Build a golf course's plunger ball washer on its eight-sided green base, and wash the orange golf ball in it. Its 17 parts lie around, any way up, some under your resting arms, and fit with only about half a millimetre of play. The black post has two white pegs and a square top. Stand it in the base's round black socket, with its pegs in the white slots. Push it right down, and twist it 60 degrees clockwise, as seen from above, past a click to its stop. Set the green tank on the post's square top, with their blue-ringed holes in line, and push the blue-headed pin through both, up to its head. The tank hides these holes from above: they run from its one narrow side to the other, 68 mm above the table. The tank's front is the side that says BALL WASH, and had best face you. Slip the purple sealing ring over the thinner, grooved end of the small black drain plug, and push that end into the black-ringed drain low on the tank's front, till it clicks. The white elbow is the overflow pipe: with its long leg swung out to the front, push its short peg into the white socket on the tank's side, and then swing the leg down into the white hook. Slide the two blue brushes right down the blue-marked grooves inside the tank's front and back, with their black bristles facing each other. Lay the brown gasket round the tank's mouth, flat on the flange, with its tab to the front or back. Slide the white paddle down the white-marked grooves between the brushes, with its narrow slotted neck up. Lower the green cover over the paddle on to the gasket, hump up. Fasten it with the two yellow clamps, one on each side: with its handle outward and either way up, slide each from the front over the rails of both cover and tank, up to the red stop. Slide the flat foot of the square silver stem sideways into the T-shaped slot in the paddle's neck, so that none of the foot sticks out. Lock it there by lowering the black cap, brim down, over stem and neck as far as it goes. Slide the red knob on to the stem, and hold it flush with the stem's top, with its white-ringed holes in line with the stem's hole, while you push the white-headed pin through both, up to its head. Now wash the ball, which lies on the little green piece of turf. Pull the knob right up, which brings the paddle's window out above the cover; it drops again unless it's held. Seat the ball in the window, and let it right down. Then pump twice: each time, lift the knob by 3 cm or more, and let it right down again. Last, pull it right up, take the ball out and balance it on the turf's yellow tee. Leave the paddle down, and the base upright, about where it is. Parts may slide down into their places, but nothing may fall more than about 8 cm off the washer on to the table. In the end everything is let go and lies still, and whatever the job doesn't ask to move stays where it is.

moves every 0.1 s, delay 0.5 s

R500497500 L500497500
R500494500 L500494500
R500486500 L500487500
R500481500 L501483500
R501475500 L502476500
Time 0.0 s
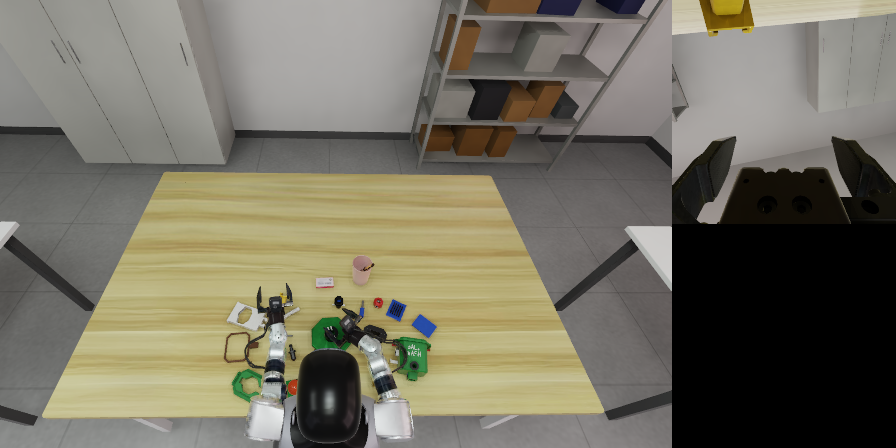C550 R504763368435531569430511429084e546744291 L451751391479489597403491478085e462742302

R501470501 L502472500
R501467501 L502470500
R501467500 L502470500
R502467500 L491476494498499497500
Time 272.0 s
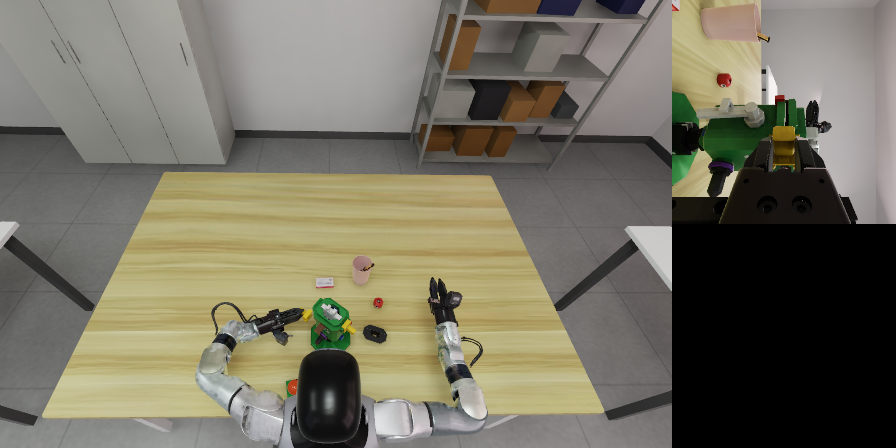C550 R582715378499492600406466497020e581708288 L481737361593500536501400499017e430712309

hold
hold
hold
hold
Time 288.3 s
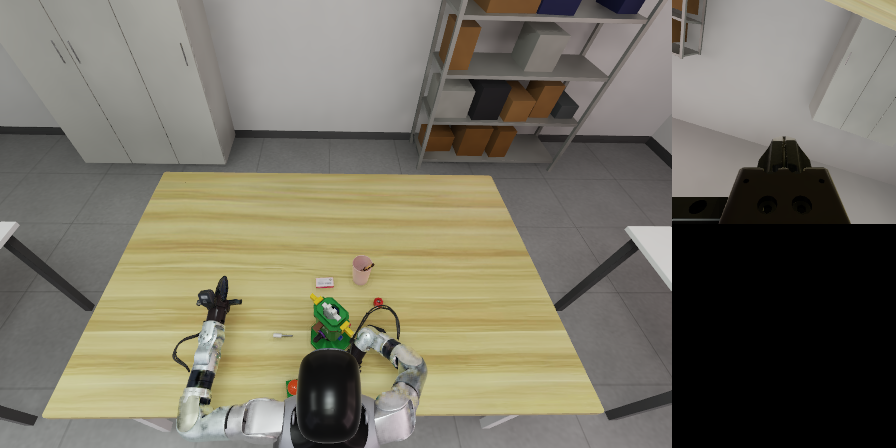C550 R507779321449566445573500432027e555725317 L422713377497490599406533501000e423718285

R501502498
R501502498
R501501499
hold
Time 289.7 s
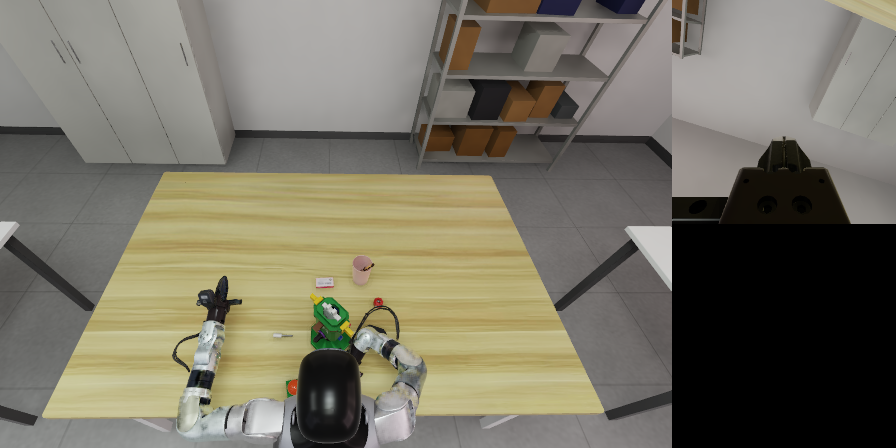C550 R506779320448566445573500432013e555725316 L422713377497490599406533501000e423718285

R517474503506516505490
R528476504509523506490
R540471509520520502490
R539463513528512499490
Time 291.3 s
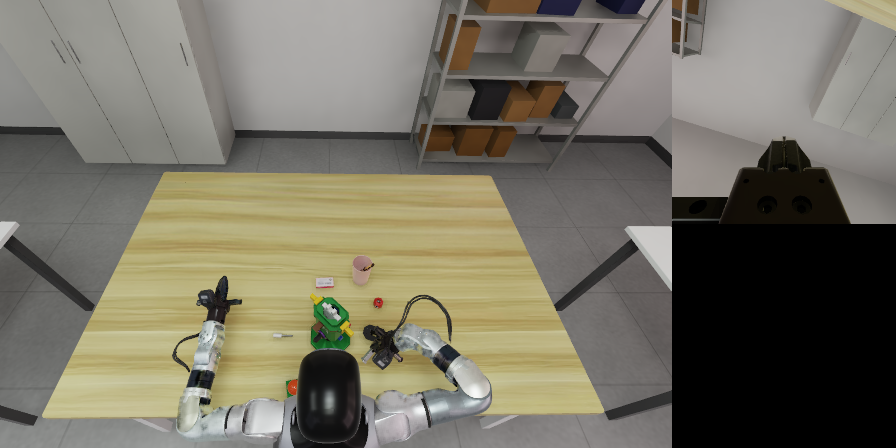C550 R533744337458589517579545457013e579692295 L422713377497490599406533501000e423718285

R478458538532477487490
R472460536530475487490
R462473527524472487490
R456484520519470487490
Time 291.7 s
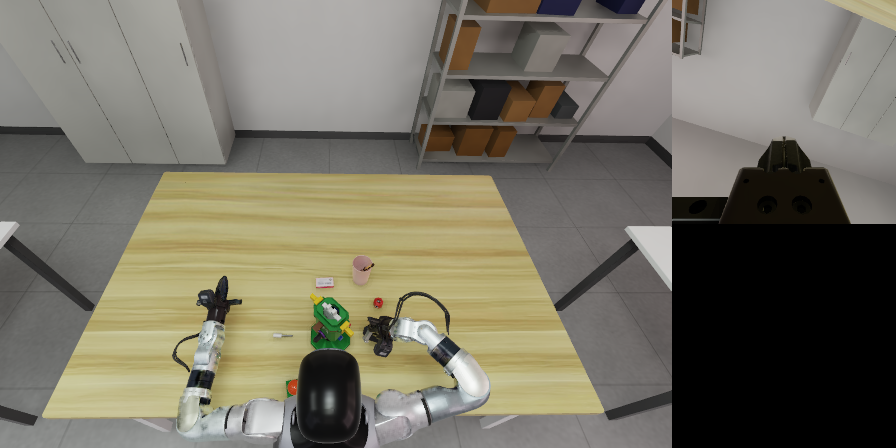C550 R530732348464584541592539499013e578690299 L422713377497490599406533501000e423718285

R461497509510475490490
R473504504505482492490
R486507501501489494490
R489505499500492496490
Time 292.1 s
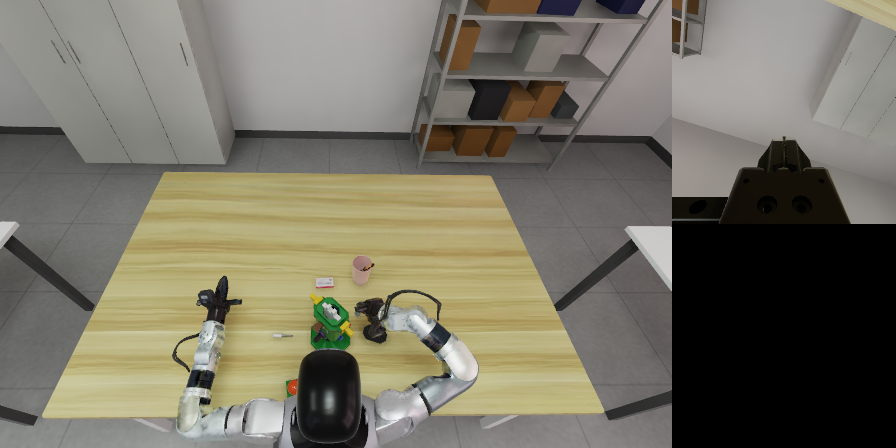C550 R520719360459571557590519540013e574691308 L422713377497490599406533501000e423718285

R496501501500496498490
R498497502
R500497502
R500497502e498504502
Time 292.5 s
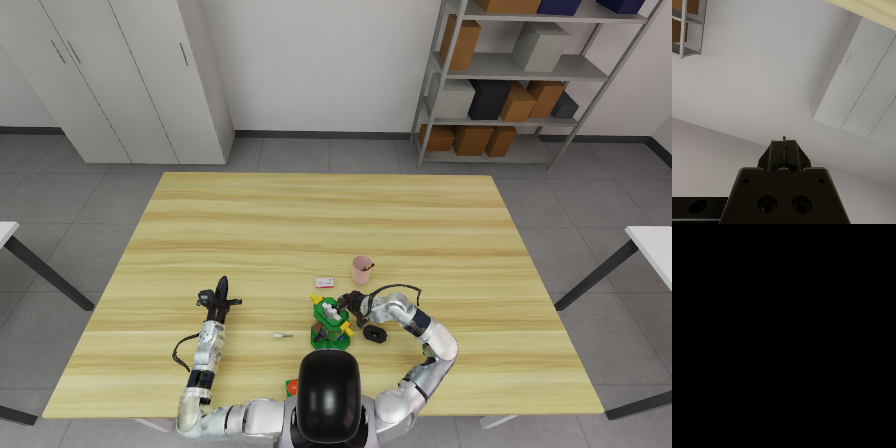C550 R506719362450570551574504567013e566692318 L422713377497490599406533501000e423718285

R500497502
R500497502
R501497502
R501497502
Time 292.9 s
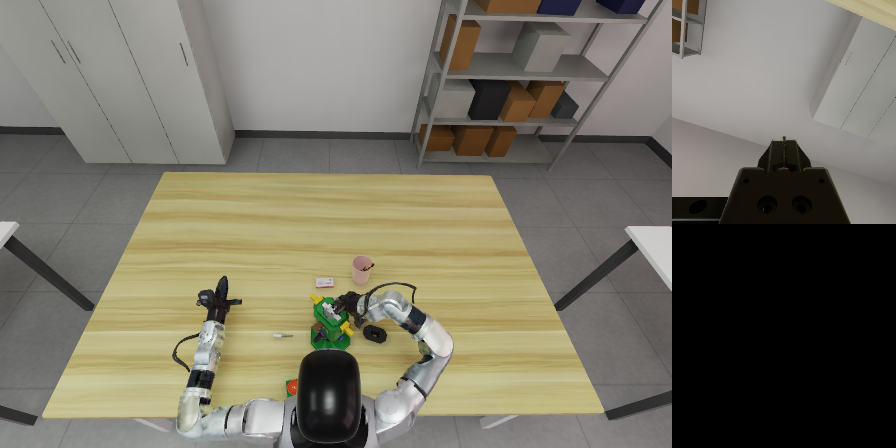C550 R504720361449571548570503571013e564692320 L422713377497490599406533501000e423718285

R500497502
R499498501
hold
hold
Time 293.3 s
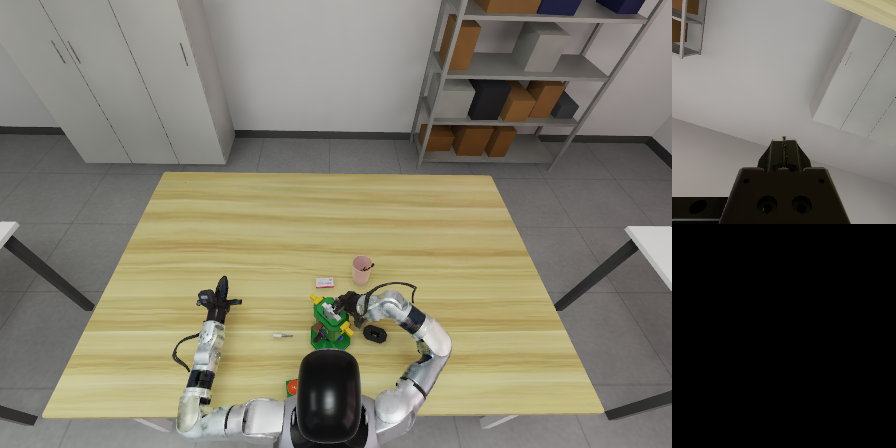C550 R504720361449571547570503571013e564693320 L422713377497490599406533501000e423718285

hold
hold
hold
hold
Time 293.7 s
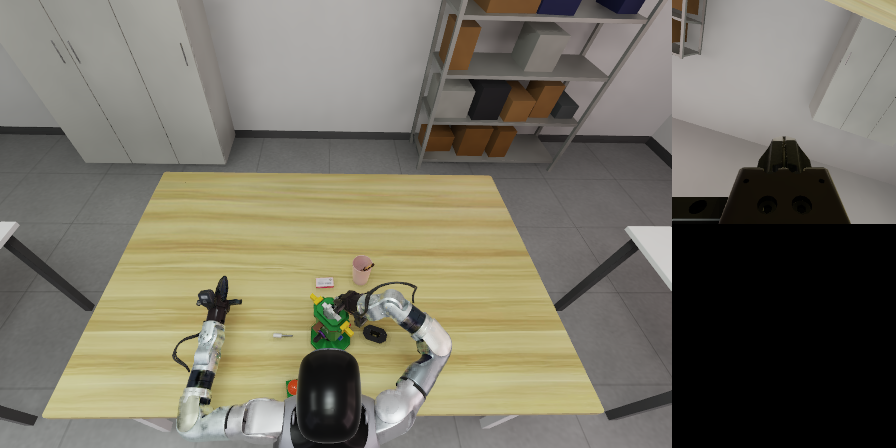C550 R504720362449571548570503571013e564693320 L422713377497490599406533501000e423718285

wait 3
R500499501504502501490
R499497502507503501490
R497497500506502501490
R496497498503501500490
R498499498
R499501498
R499501498
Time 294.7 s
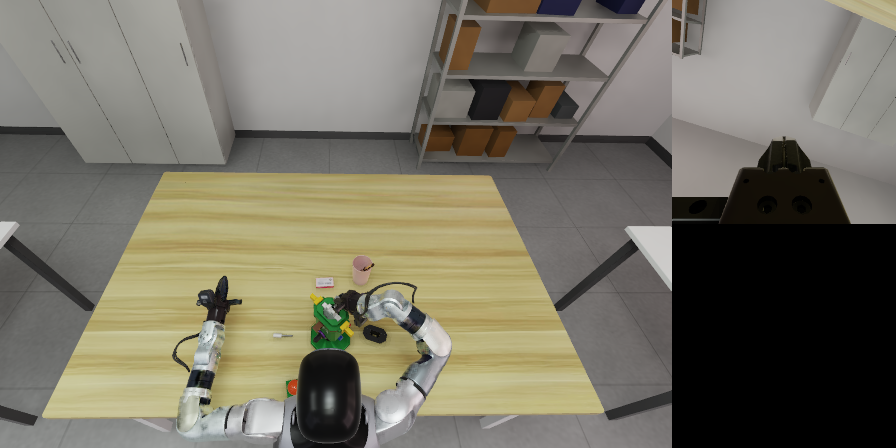C550 R504719362449570550572502570013e564694320 L422713377497490599406533501000e423718285

R498501497
R497501496
R497501496
R497502496
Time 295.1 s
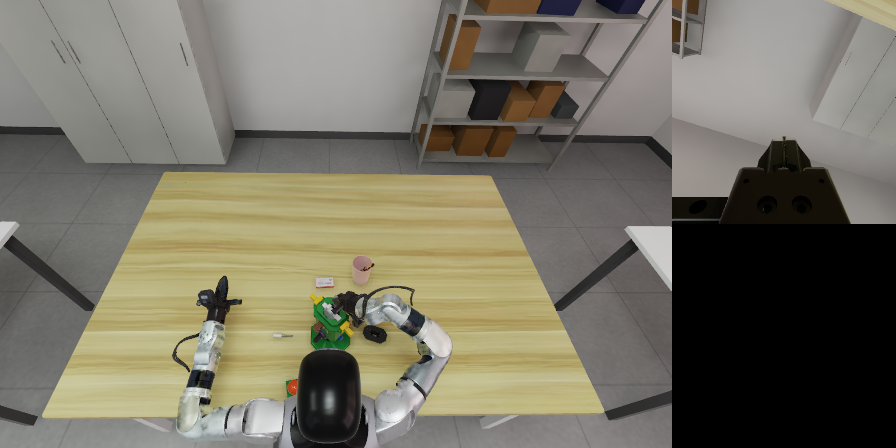C550 R504718362450567554573499568013e564694320 L422713377497490599406533501000e423718285

R497502496
R495501495
R494501493
R495502494
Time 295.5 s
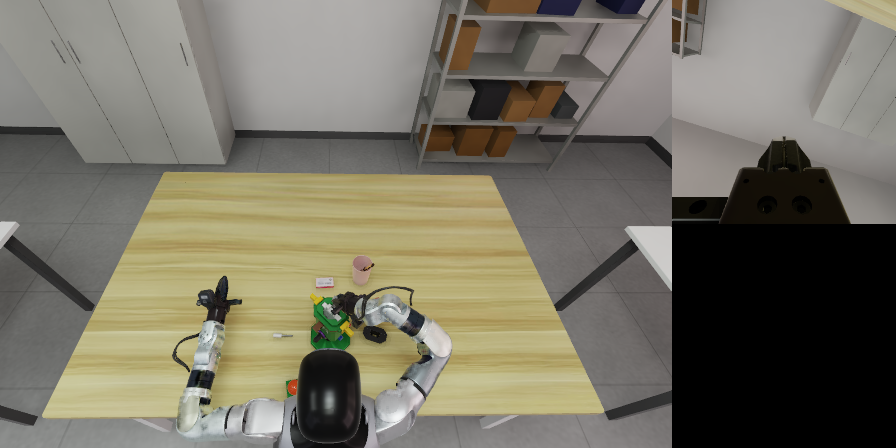C550 R503718362450567555573499568013e564694320 L422713377497490599406533501000e423718285

R496502495
R496502495
R496502495
R496502494
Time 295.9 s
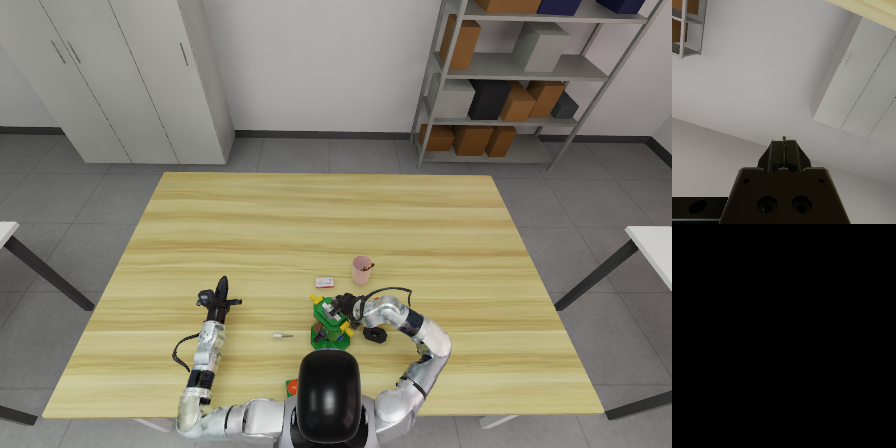C550 R502718361450567555573499568013e564694320 L422713377497490599406533501000e423718285

R497502495
R497502496
R497502496
R497502496
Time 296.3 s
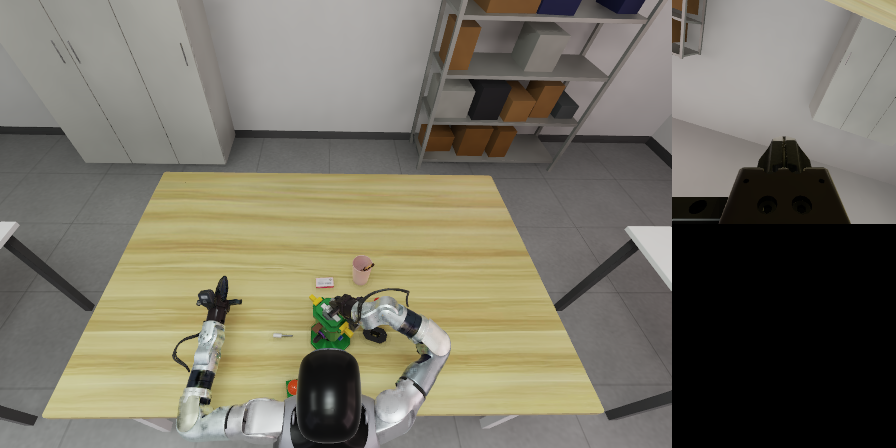C550 R501718360451567556574498568013e563694321 L422713377497490599406533501000e423718285

R497502496
R500500500500500500490
hold
hold
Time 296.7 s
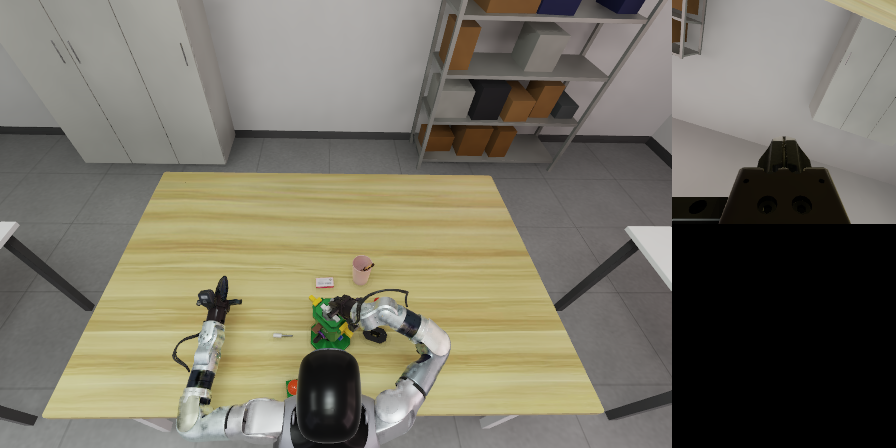C550 R501718360451567556574498567013e563694321 L422713377497490599406533501000e423718285

hold
R502500502
R504500504
R506500506
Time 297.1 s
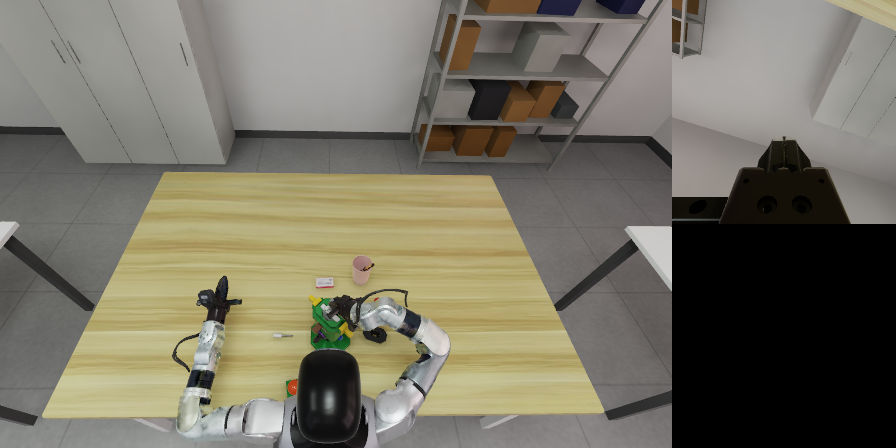C550 R501718360451567556574498567013e563694321 L422713377497490599406533501000e423718285

R508501508
R508501507500500500490
R510501508
R511501509
R511501509
R509501508
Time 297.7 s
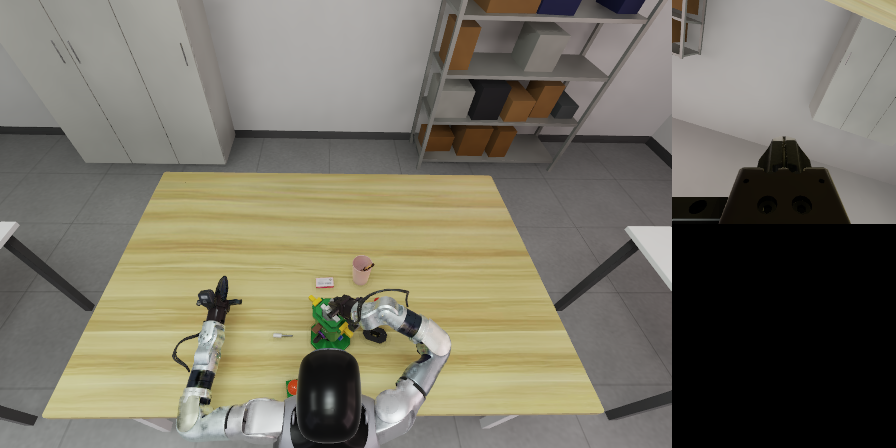C550 R501718360449567555572499569013e563694321 L422713377497490599406533501000e423718285

R508501506501502498490
R508501506501503498490
R507501506501503498490
R507501505501503498490
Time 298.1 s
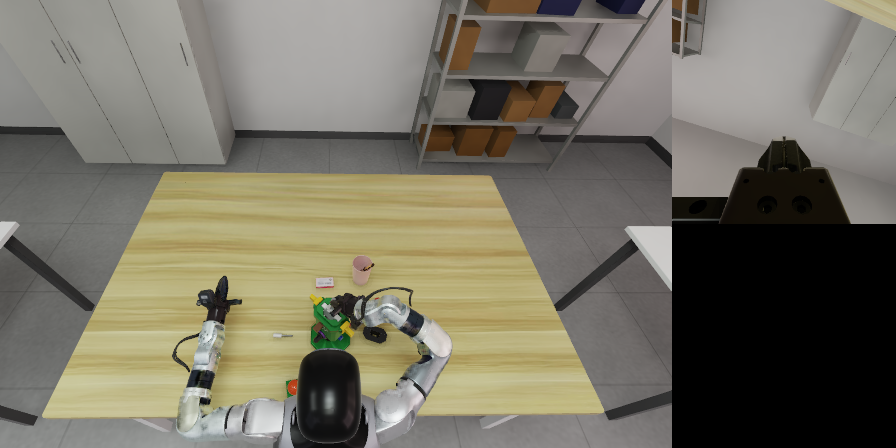C550 R502718361448567553571500570013e564694320 L422713377497490599406533501000e423718285

R506501504501502498490
R505501503
R504501503
R503501502
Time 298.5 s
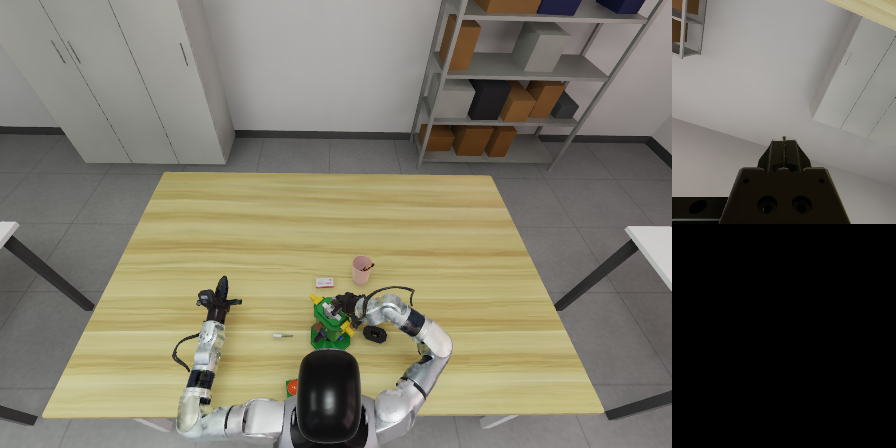C550 R502718361447567552571501571013e564694320 L422713377497490599406533501000e423718285

R502501502
R502501501
hold
hold
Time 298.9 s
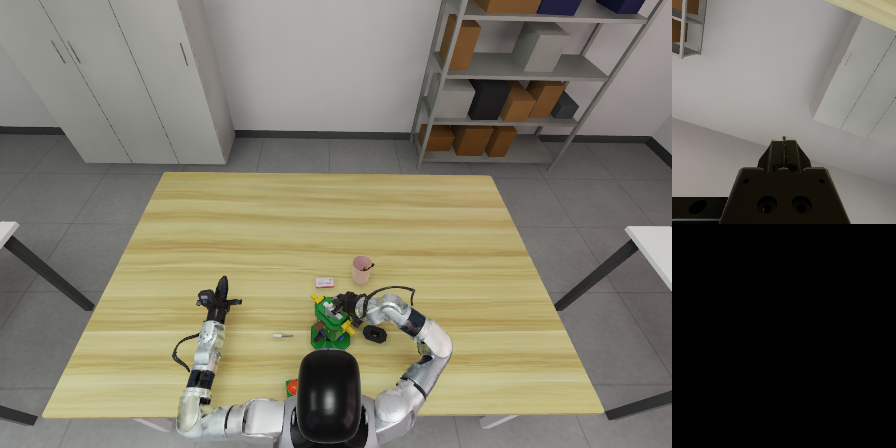C550 R503718362448567553571500570013e564694320 L422713377497490599406533501000e423718285

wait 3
R493496497499498503490
R493496497500498503490
R494497498
R496498498
R498499499
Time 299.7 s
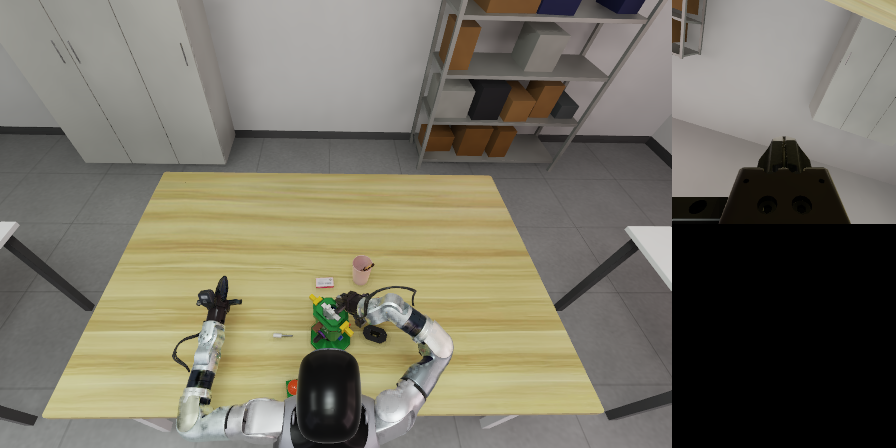C550 R506720363452568555573497568013e565694320 L422713377497490599406533501000e423718285

hold
hold
hold
R499497499500499501490
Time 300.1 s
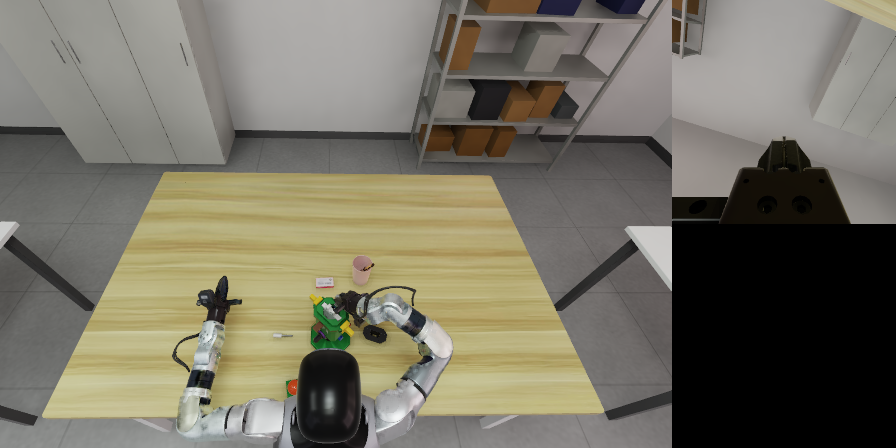C550 R505719363450567555573498568013e565694320 L422713377497490599406533501000e423718285

R498495499500499503490
R498494499501498503490
R498493499501498503490
R500496500
R501498502
R501500501
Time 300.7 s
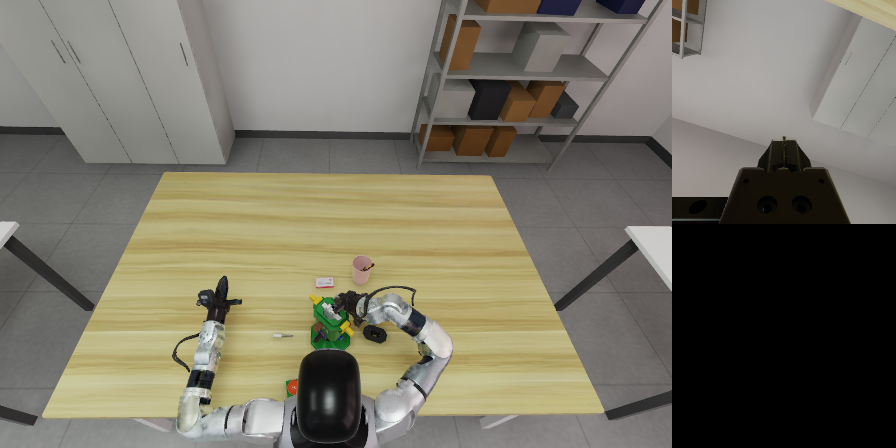C550 R504718363449567554572499569013e565694320 L422713377497490599406533501000e423718285

R500500499
R498500497
R497501496
R495501495
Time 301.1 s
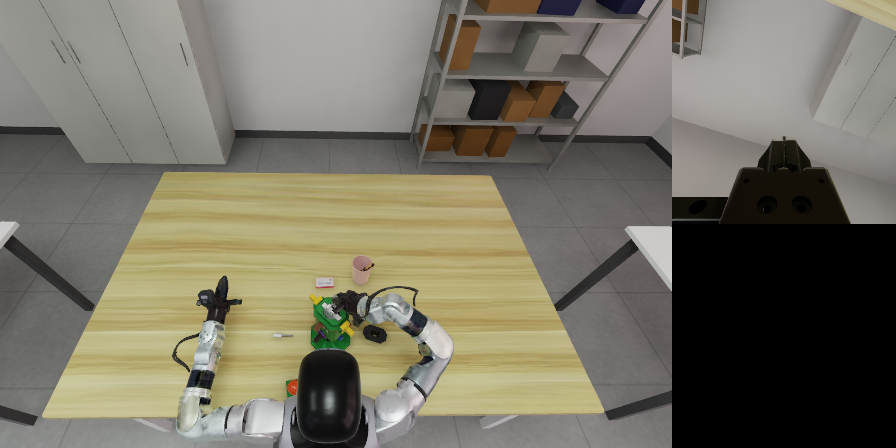C550 R503717362445565553570502571013e565694320 L422713377497490599406533501000e423718285

R494502493
R495502494
R495503493
R493503492
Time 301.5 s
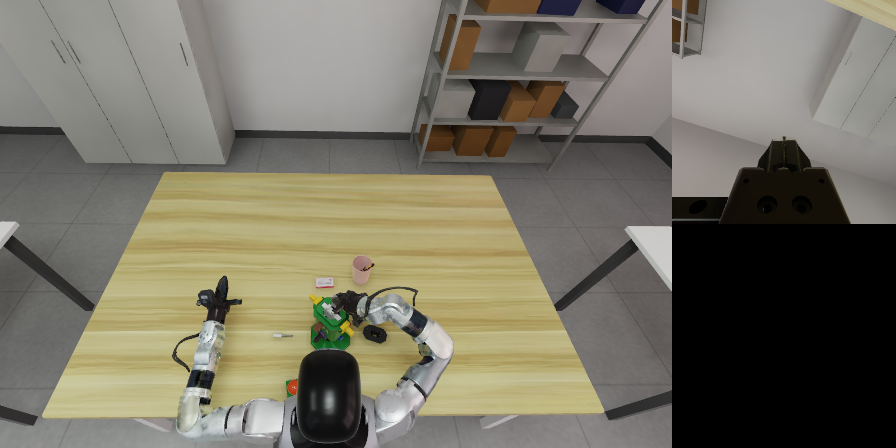C550 R503716362446565554571501571013e565694320 L422713377497490599406533501000e423718285

R493503492
R493503491
R493503492497498501490
R492503492498498501490
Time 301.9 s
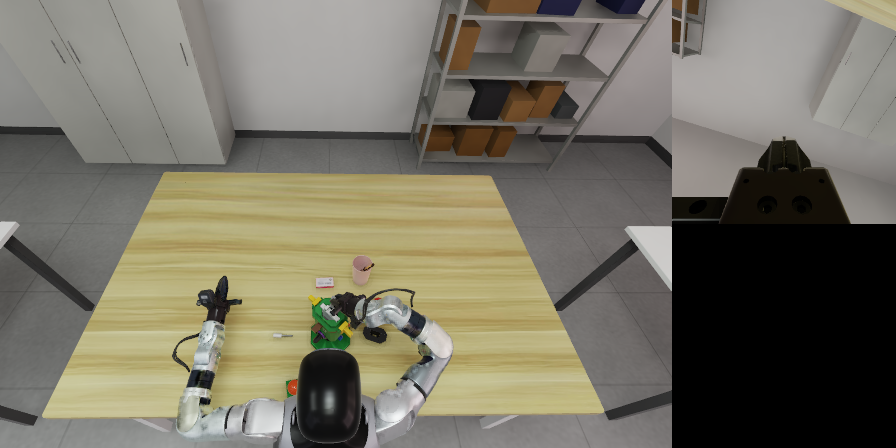C550 R502716361447564555572500570013e564694320 L422713377497490599406533501000e423718285

R500500500500500500490
hold
hold
R498501499
